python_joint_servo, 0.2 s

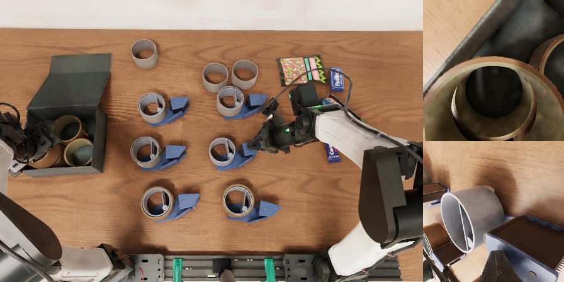R joints 9 108 60 -34 -47 10, 314 -81 64, -2 72 -69, 2 -69 -72, 0. L joints 37 98 64 -35 -2 -6, 295 489 93, 25 26 -93, 71 -71 -1, 86. Camera 77 38 777, 33 -1 -94, -1 -100 1
right.servo_j([0.164, 1.887, 1.055, -0.597, -0.814, 0.173])
right.gripper.move(0.000)
left.servo_j([0.644, 1.703, 1.122, -0.618, -0.042, -0.113])
left.gripper.move(0.086)

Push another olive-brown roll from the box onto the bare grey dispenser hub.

right.servo_j([0.168, 1.903, 1.041, -0.610, -0.775, 0.162])
left.servo_j([0.629, 1.644, 1.242, -0.758, -0.061, -0.130])
left.gripper.move(0.069)
